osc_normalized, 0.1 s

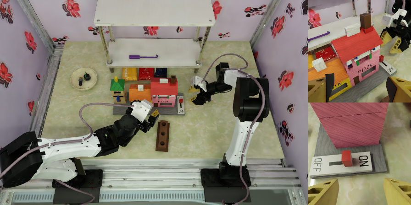R 377 -192 54, 4 79 -61, 100 -8 -3, 49. L 239 13 191, 82 -50 -27, -54 -83 -10, 61. Camera -166 -4 952, 49 -1 -87, -1 -100 0

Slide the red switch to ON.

[-0.021, -0.076, 0.079, 0.001, -0.005, 0.002, -0.51, 0.000, 0.000, 0.000, 0.000, 0.000, 0.000, -0.29]
